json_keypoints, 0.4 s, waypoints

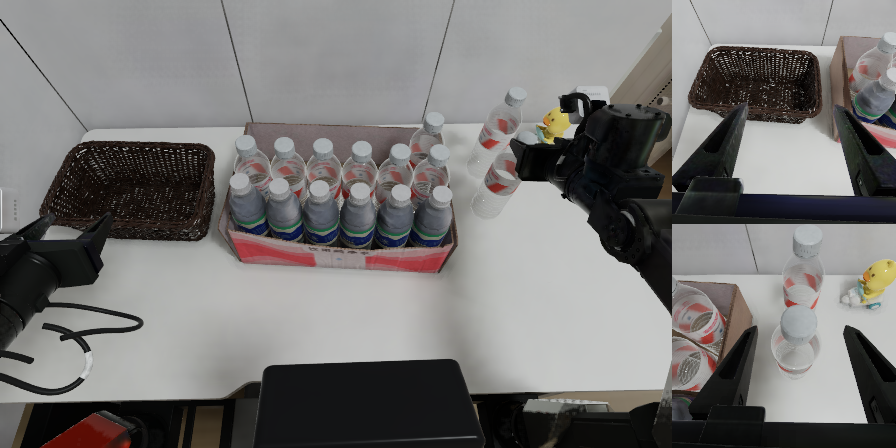R 386 -332 238, 88 0 -48, 0 -100 -1, 64. L 231 294 297, 91 -2 -42, -2 -100 1, 65. Camera -16 -10 708, 49 -1 -87, -3 -100 0
{"right": {"points": [280.4, -332.2, 295.6, 385.7, -289.7, 238.2, 385.8, -374.0, 237.8]}, "left": {"points": [122.3, 295.9, 348.2, 230.4, 251.3, 297.7, 231.7, 336.6, 297.3]}}

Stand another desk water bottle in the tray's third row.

{"right": {"points": [303.7, -332.3, 273.1, 407.6, -291.2, 213.4, 407.9, -372.9, 213.4]}, "left": {"points": [122.3, 296.0, 348.0, 230.4, 250.8, 297.7, 231.8, 337.2, 297.1]}}
